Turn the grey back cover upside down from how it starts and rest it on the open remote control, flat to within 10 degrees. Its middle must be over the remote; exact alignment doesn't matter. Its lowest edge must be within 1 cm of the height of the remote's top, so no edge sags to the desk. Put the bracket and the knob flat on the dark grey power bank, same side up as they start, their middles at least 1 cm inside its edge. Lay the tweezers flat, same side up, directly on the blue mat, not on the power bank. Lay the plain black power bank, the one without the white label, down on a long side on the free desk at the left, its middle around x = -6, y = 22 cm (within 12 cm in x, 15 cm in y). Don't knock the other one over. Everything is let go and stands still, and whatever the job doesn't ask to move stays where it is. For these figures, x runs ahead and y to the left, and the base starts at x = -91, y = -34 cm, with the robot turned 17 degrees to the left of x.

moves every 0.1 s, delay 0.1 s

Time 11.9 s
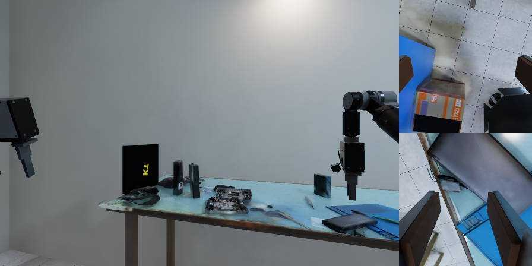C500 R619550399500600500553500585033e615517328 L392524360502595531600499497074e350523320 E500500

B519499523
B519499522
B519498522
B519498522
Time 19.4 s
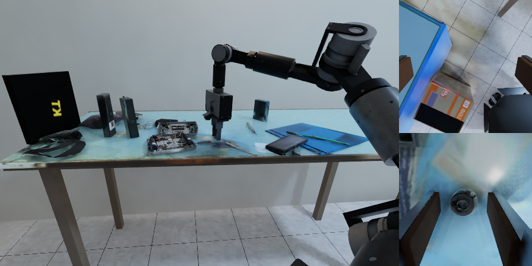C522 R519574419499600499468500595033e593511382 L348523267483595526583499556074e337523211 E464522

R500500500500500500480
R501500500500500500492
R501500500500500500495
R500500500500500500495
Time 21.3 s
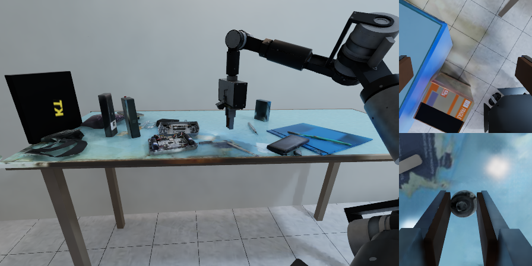C522 R538562418502600501476499597018e607508376 L348523267483595526583499556074e337523211 E464522

R619497468500513501500e609519462
R592511466498510503500e588530467
R553512476498506503500e553525479
R518504492e519510492
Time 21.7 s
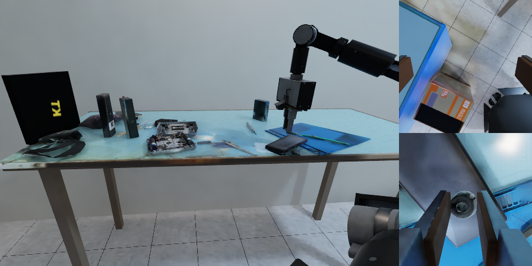C522 R584562406500600500493500600018e647514363 L348523268483595526583499556074e337523211 E464522

R503501499
hold
hold
hold
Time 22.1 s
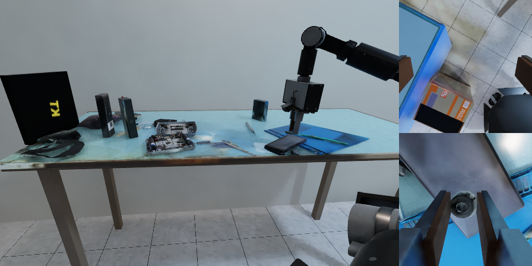C522 R586563405500600500494500600018e651516362 L348523267483595526583499556074e337523211 E464522

hold
R500505501
R500510501
R500510501
R500506501
R500505500
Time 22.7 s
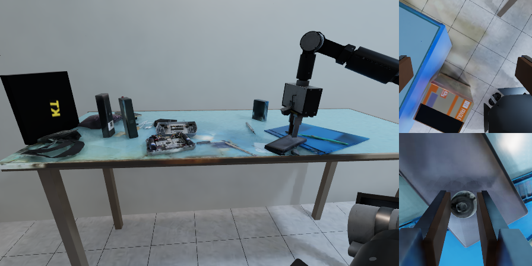C522 R586566406500600500494500600018e652518362 L348523267483595526583499556074e337523211 E464522

R500507500
R500504500
R500503499
R500504500
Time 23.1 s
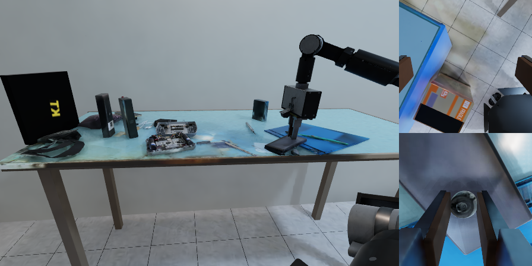C522 R586568406500600500494500600018e652518362 L348523267483595526583499556074e337523211 E464522

R500502500500500500514
R500500500500500500509
hold
hold
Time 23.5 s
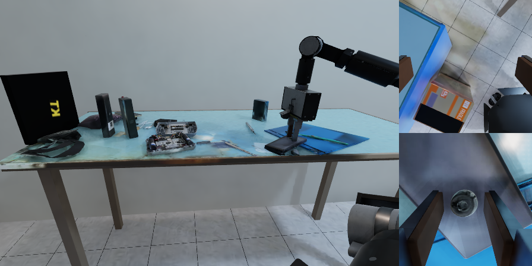C522 R586569406500600500494500600028e652519362 L348523267483595526583499556074e337523211 E464522

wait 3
R500495500
R500490500
R500488500
R500487500
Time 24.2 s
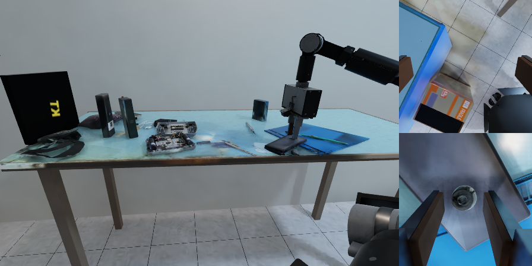C522 R586567406500600500494500600027e652518362 L348523267483595526583499556074e337523211 E464522

R499486500
R499492500
R500498500
hold
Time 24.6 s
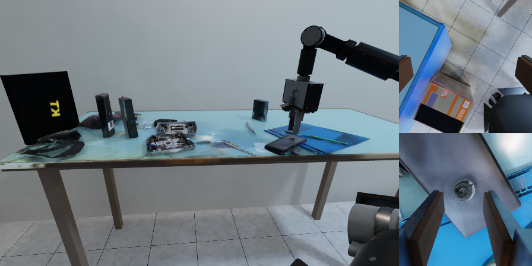C522 R586562406500600500494500600027e650515362 L348523267483595526583499556074e337523211 E464522

hold
R492496503501500499500e492494503
R469488510502499498500e471483510
R439483517503497498500e445473519
R411486517503495498500e422473526
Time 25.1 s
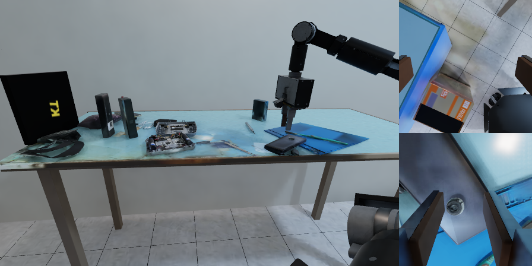C522 R575559409501600502493498600027e640511365 L348523267483595526583499556074e337523211 E464522

R389496510502493498500e405480529
R380510500499491500500e398493527
R386521489496490501500e405505522
R407524483496492501500e422512515
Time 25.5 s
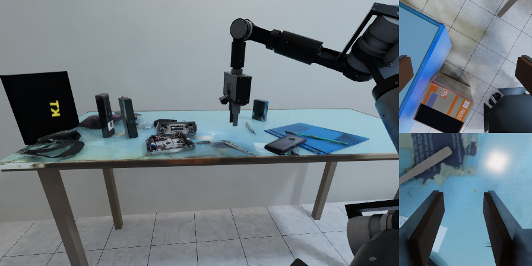C522 R527559411501600503481497598027e603505376 L348523267483595526582499557074e337523210 E464522

R444518486497495500500e453510507
R480508494e483504502
R497501499
hold
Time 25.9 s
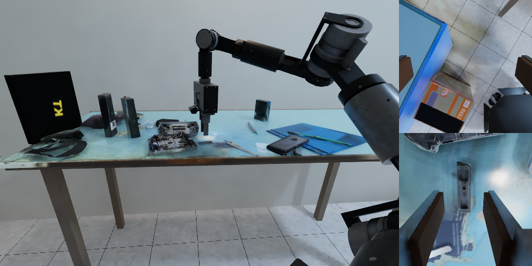C522 R507565407500600500475500597027e583508379 L348523267483595526582499557074e337523211 E464522

hold
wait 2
R501506500
R502512500
R503513500
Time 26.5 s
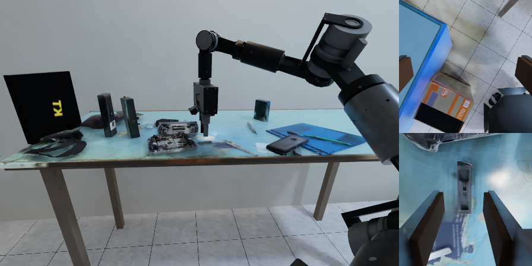C522 R507566407500600500475500597027e584508379 L348523267483595526582499557074e337523210 E464522

R502511500
R501510501
R501510501
R501507500
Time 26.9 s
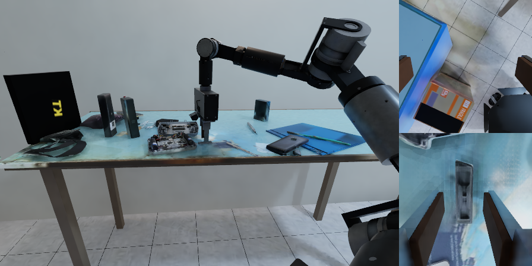C522 R508571407500600500475500597027e585510381 L348523267483595526582499557074e337523210 E464522

R500506500
R500506500
R501505500
R501503500
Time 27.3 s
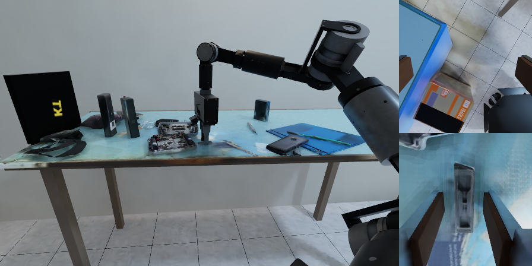C522 R508574407500600500475500597027e586511381 L348523267483595526582499557074e337523210 E464522

R500501500500501501481
R500501501500501501481
R501500500500500500494
hold
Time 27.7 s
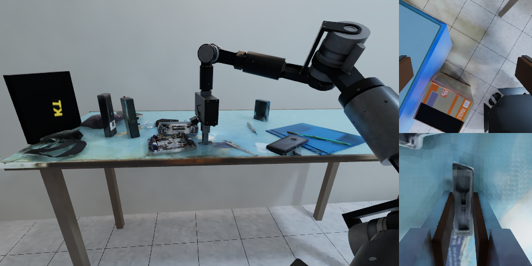C522 R508575407499600500476500597012e587511382 L348523267483595526582499557074e337523210 E464522

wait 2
R500497500500500500504
R500494500
R499490500
R499487500
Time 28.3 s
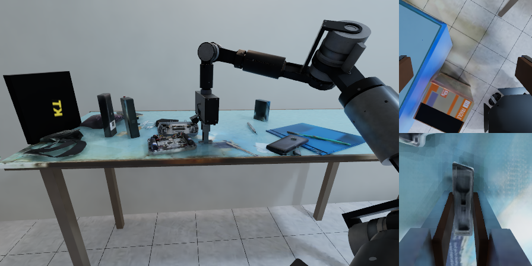C522 R508573407500600500476500597012e586510381 L348523267483595526582499557074e337523210 E464522

R500486500
R500487500
R499493500
hold
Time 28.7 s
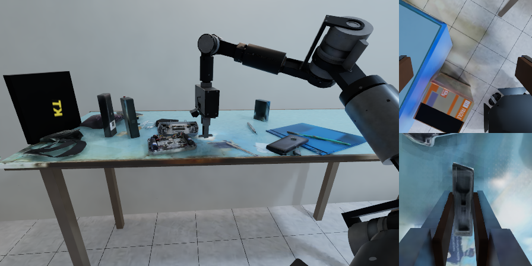C522 R508568407500600500476500597012e585509380 L348523267483595526582499557074e337523210 E464522

hold
hold
R510496500e509498499
R538488502501501499500e533494496
R569481502502503499500e561491490
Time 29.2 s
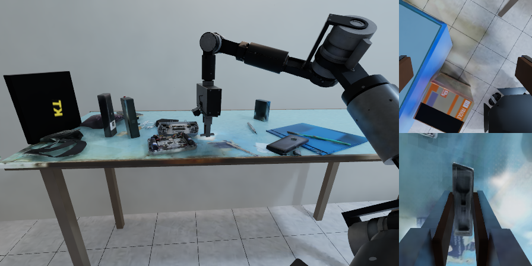C522 R512566407500600500476500597012e591508379 L348523267483595526582499557074e337523210 E464522

R590480497502503499500e582494484
R599487488501503500500e590504479
R596496480e591514476
R582504477499501501500e578522476
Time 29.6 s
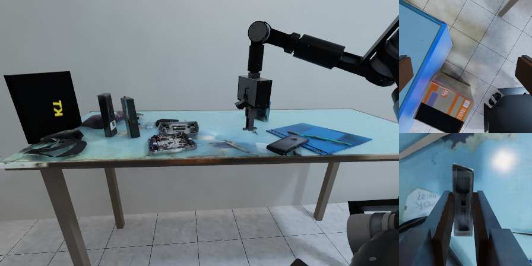C522 R552560404502600502479498598012e623508372 L348523267483595526583499556074e337523211 E464522

R560509479498500502500e558523481
R535508486e535517488
R512503495e512507496
hold
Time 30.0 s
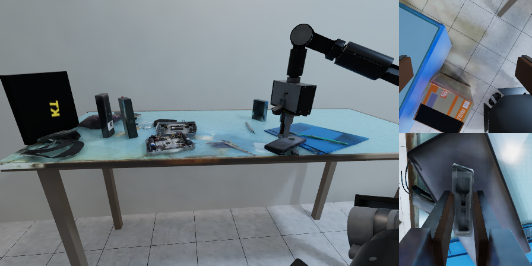C522 R574563396500600500479500598012e646516366 L348523267483595526583499556074e337523210 E464522

hold
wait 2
R500505500
R500510500
R501511500
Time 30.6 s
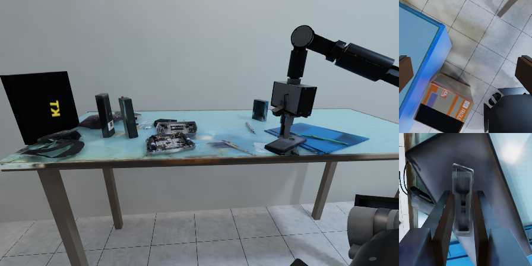C522 R574564396500600500479500598012e646516366 L348523267483595526583499556074e337523211 E464522

R501506500
R500505500
R500507500
R500505500
